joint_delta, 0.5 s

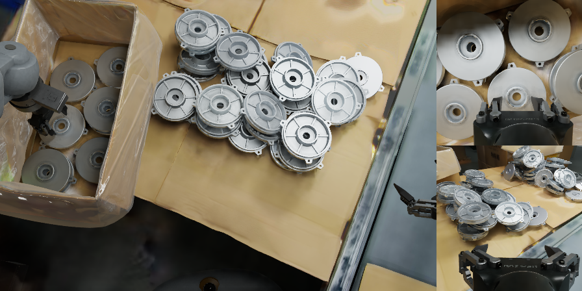R joints -109 65 85 112 15 -25 -65, 301 -467 168, 77 30 -57, 37 -93 0, 102. L joints 149 55 -68 -68 -24 -6 51, 551 310 38, 0 0 -100, -87 50 0, 54. Camera 132 -30 1140, 27 -3 -96, -12 -99 0

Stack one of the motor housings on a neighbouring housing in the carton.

L512504500508501498493499
